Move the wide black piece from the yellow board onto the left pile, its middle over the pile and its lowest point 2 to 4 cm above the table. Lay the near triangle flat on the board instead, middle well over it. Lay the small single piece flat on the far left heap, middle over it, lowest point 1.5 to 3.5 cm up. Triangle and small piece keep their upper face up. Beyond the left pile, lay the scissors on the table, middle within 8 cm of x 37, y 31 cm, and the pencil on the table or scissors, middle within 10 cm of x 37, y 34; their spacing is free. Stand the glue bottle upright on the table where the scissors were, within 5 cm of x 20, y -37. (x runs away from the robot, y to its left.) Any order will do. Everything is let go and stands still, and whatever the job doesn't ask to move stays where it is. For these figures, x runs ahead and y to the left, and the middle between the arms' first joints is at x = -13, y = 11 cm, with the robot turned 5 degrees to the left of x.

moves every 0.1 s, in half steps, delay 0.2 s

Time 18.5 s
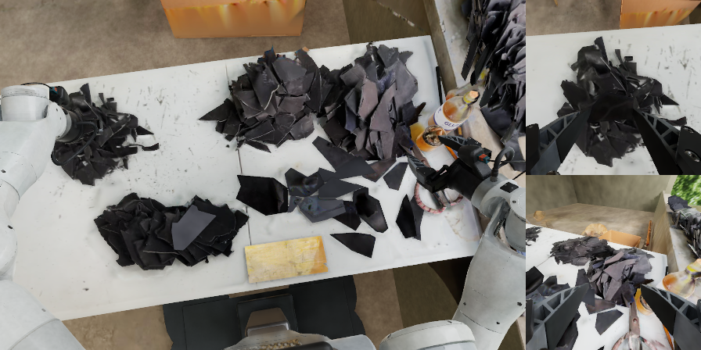C576 R590705316459558570586500550079e586693203 L390733336498596527600500508065e406633252

L494520499
L496510500502500500514
L498504500502500500514
L498502498500500500509
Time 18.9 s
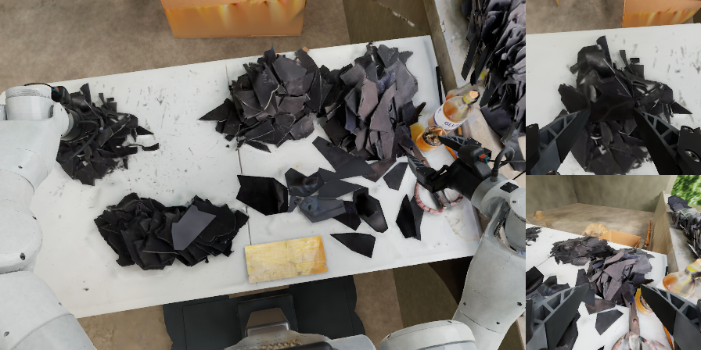C576 R590705316459558570586500550079e586693203 L389737338498596527600500509067e410637255

hold
hold
hold
hold
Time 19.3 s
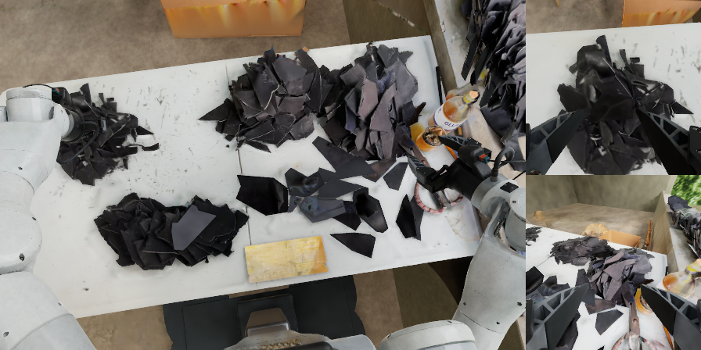C576 R590705316459558570586500550079e586692202 L389738338498596528600500508078e410638254

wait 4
Re521486486
Re543468472
R503506494e553458467
R503508494e553454469
R503506494e553450473
R503506494e553448475
